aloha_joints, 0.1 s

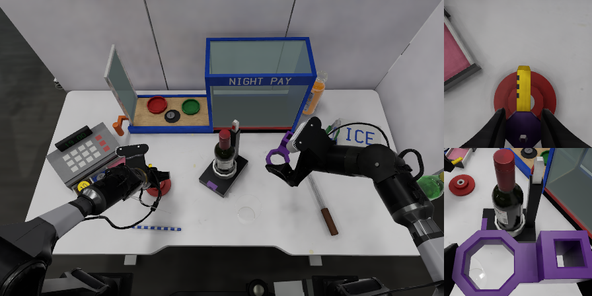R joints 12 73 -58 41 51 -63, 290 -134 278, 41 64 -65, 83 -55 -1, 88. L joints -26 85 -41 25 30 -53, 297 219 96, 41 3 -91, 14 -99 4, 27. Camera -4 -9 855, 47 2 -88, 2 -100 -1
[-0.452, 1.491, -0.714, 0.430, 0.519, -0.927, 0.27, 0.213, 1.272, -1.019, 0.718, 0.888, -1.108, 0.88]

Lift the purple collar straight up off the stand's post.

[-0.263, 1.607, -0.763, 0.550, 0.540, -1.194, 0.16, 0.213, 1.272, -1.019, 0.718, 0.888, -1.108, 0.81]
